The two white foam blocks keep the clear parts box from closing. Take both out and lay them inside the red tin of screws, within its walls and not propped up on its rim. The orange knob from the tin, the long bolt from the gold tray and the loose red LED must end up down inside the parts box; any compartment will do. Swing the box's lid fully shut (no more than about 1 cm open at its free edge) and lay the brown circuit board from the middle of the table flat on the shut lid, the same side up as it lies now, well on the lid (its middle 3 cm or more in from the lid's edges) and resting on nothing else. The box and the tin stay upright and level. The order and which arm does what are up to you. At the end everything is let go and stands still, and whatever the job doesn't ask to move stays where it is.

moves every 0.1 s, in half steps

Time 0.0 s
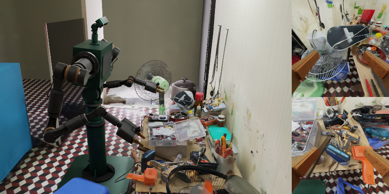C520 R497690593579560493489503401072e372680595 L538688804593536492491502400072e397683818

R507496527503504514493 L504502483509510505500
R512492555507510527493 L509504471519520512500
R528476588510512537484e702544530 L513500454530530515500
R534474609513514547486e751522553 L518500442536538518500
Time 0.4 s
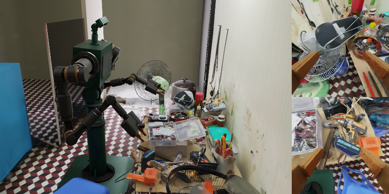C520 R499690606559580489479503402057e401685603 L539690795586548483473516405072e409683830

R541466618511514547479 L521498437536540520500
R540468626513516549484 L521496437536542520500
R534474631513516549480 L524496439538542520500
R530478630513516549486 L526494441538540518500
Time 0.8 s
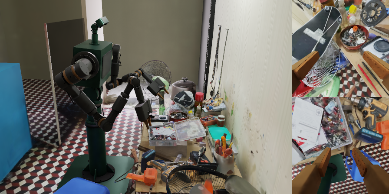C520 R506685632523597491465499406031e441677627 L542691780568569474441531426072e441679842

R526484632511516531493 L526494441536540518500
R524490632507514511500 L526498443536540518500
R516498633507514507500 L531500448536540518500
R512500633507516509500 L533504452536540520500
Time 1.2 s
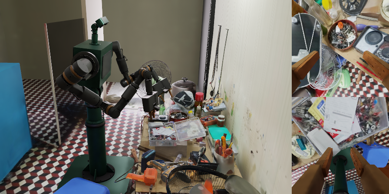C520 R511684660510599494453500412028e450665647 L546694767547586478416535460072e472669839

R510500634507514509500 L536508458536538518500
R512500633507514509500 L538512460534538518500
R512506631507516509500 L537516468532536519500
R510510630507516509500 L535518474530532517500
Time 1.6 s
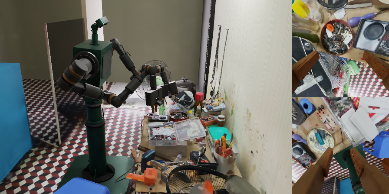C520 R515685688504600497441500419028e452653660 L552698759527596491404527495072e493657826

R506538610505512510500 L536524478530532517500
R505564588505508508500 L538528482532532519500e548460418
R499586550502504504500 L539530486530532519500e536466408
R494596521 L538534484528532519500
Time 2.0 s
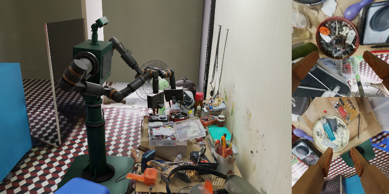C520 R518699703502600500437501422028e453648665 L559705754513599509404510526072e503648809

R491584511e496520482 L533530490524526516500
R492566505e502516482 L528522495519520510500
R496536500 L514512500511508505500e497498456
R492508503 L504502502e490512483
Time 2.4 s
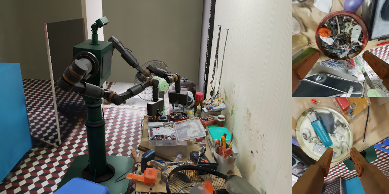C520 R517711703501600499437500422028e452651662 L563708753508598520408500538072e506642796

R495500507 L500504500
R495500507 L501502506
R495500507 L503502506
R495500507 L503504506
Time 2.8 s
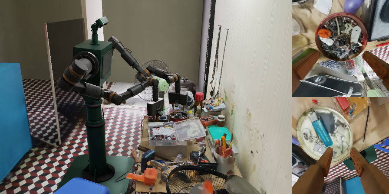C520 R517711703501600499437500422028e452651662 L563709753508598520407500538072e505643795

R496500504 L500502504
hold
hold
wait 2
R496526500500496500492
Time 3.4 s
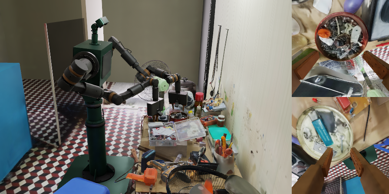C520 R517712704501600499437500422026e452652662 L563709753508598520407500538072e505643795

R492554501500492500492
R490554499500494502494
R494542499
R498536500
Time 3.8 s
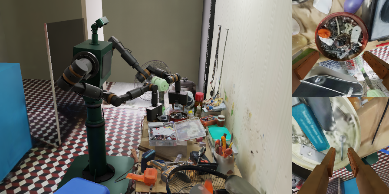C520 R516722704500600500440500420019e450653661 L563709753508598520407500538072e505643795

R500536500
R500520498498500500482
R498504498498500500482
R498500500500500500490
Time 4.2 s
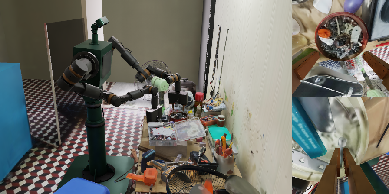C520 R515726704500600499440500420004e450654661 L563709753508598520407500538072e505643795

hold
hold
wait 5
R500470500500494500497 L509526505504500498500
R498436500500488500497 L515554512506500497500
